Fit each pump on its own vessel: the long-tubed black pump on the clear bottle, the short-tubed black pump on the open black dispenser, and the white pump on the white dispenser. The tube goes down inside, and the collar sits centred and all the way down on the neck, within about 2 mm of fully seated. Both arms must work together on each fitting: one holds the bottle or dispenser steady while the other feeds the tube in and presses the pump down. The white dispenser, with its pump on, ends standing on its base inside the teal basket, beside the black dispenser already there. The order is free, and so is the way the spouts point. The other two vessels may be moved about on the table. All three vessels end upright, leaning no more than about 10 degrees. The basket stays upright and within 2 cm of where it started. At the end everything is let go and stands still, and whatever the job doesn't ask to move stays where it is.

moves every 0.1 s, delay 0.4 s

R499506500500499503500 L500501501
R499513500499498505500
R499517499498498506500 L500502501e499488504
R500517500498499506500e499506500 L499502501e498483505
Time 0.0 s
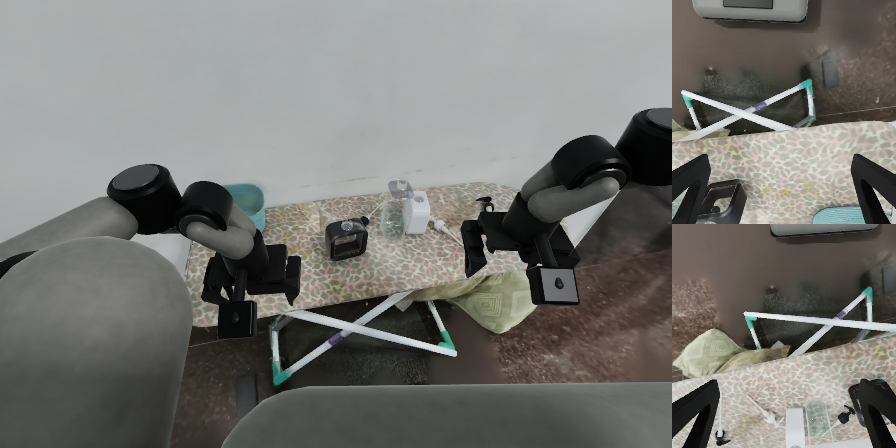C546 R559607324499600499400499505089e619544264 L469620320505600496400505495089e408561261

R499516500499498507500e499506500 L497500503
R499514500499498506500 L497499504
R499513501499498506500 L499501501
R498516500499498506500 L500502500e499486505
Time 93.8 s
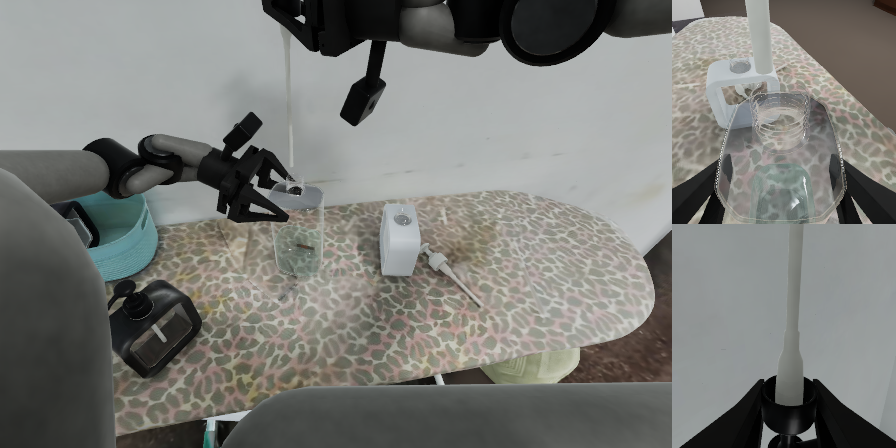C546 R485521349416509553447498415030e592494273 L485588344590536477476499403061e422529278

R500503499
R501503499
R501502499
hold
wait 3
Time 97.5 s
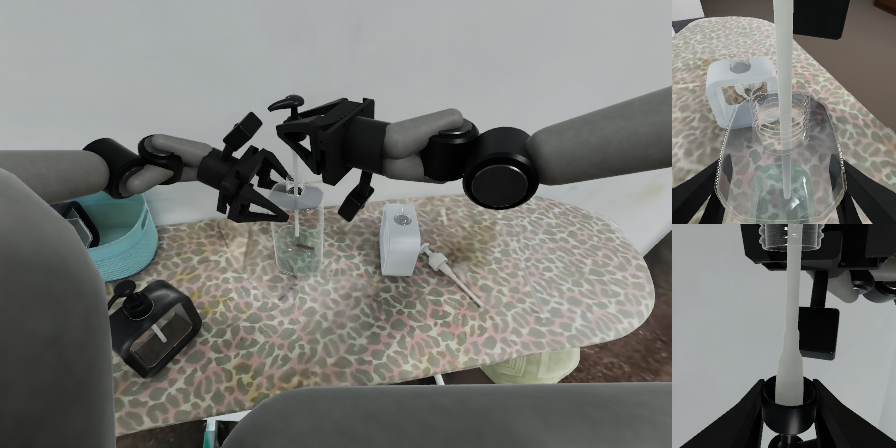C546 R484554346415509553447498415030e592509286 L485588344590536477476499403061e422529278

R499508501
R499507501
R499506501
R500506502
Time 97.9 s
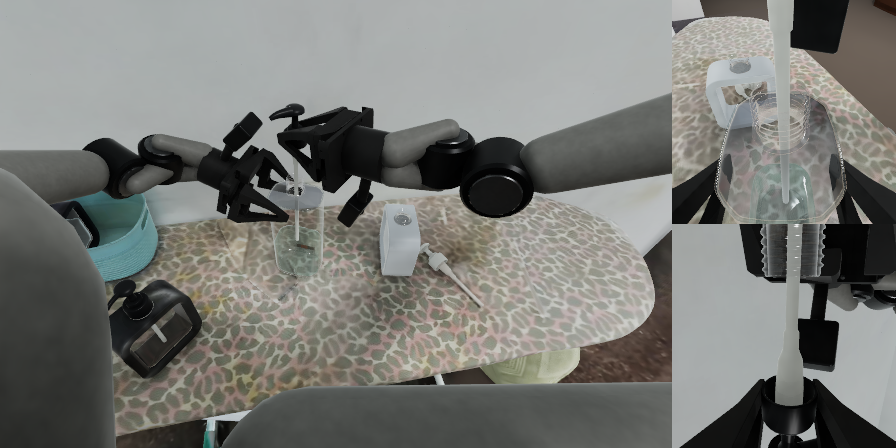C546 R484557346415509553447498415030e592511287 L485588344590536477476499403061e422529278

R500506502
R500506502
R499506501
R499506501
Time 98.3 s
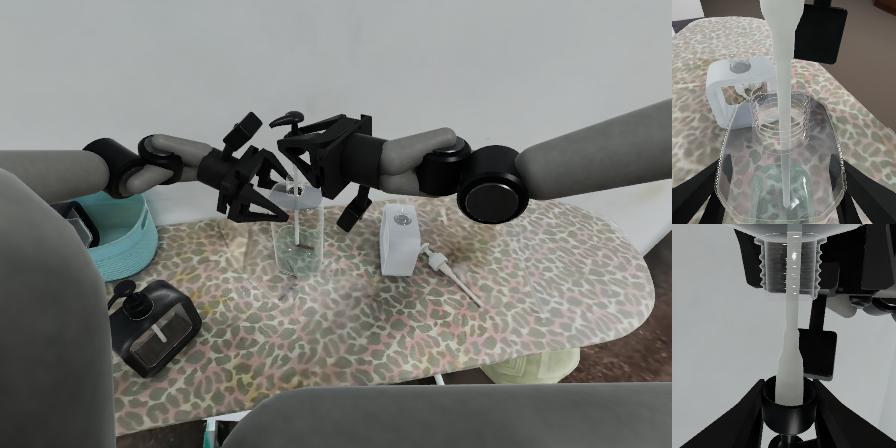C546 R484560346415509553447498415030e591512288 L485588344590536477476499403061e422529278

R500506501
R500506502e501509503
R500506502e501510503
R500506502
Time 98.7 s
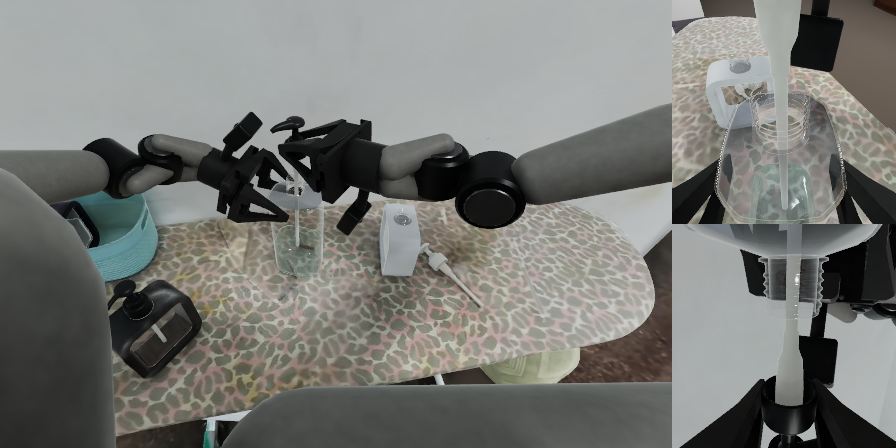C546 R484562346415509553447498415030e591513289 L485588344590536477476499403061e422529278

R500503502
R500501503
R501501503
R501501503
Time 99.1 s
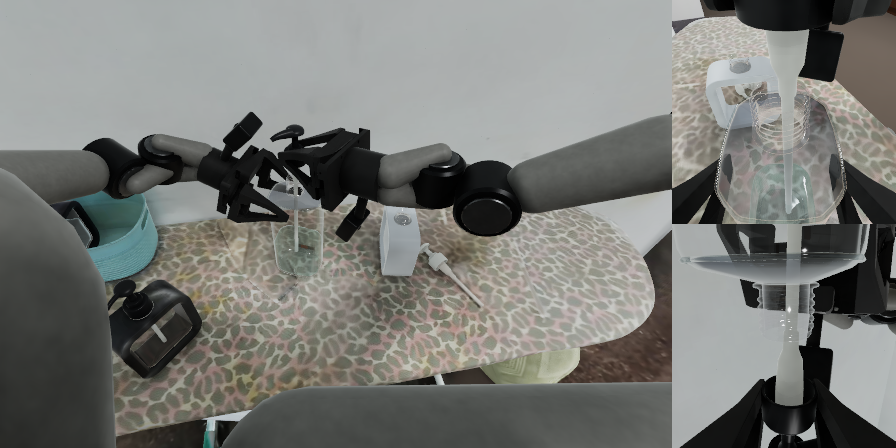C546 R484564345415508552447497415030e591516290 L485588344590536477476499403061e422529278

R501500503
hold
hold
hold
hold
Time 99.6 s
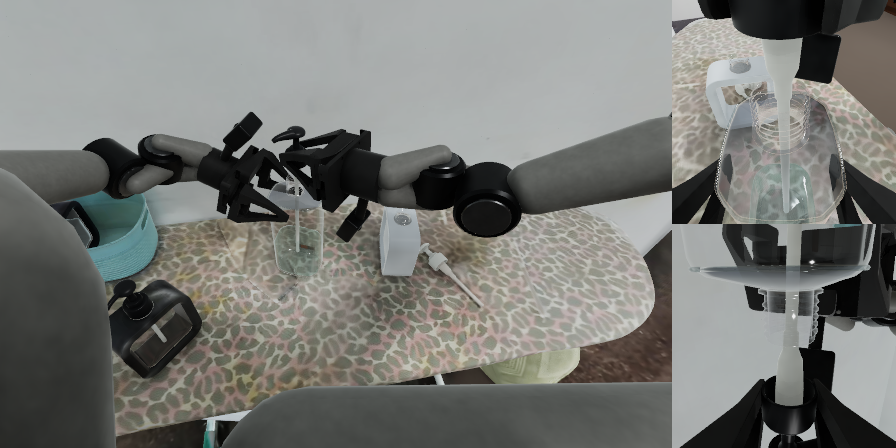C546 R484564346415508553447497415030e591516290 L485588344590536477476499403061e422529278

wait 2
R499507499
R499513499
R499513499501500500490
R502511498502500503490
R503511497503501505490
R503511497502501504490
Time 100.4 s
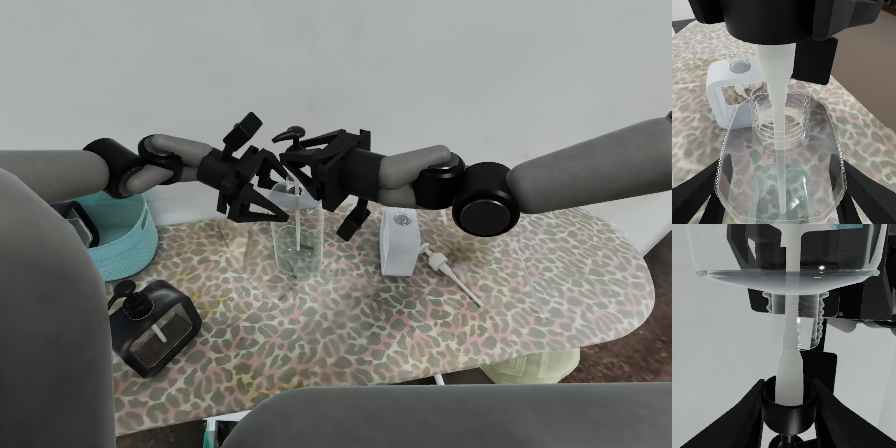C546 R484565346415508553447498415030e591517291 L485588344590536477476499403061e422529278

R502510498501500503490
R503509500501500503490
R503510499
R503512500
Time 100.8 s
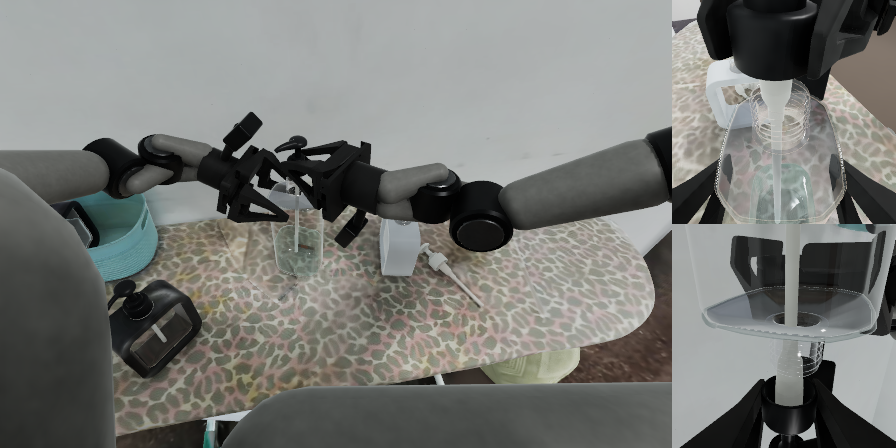C546 R484568346415503553447499415030e591521292 L485588344590536477476499403061e422529278

R502512500
R502513500
R502511500
R502511500e493499503
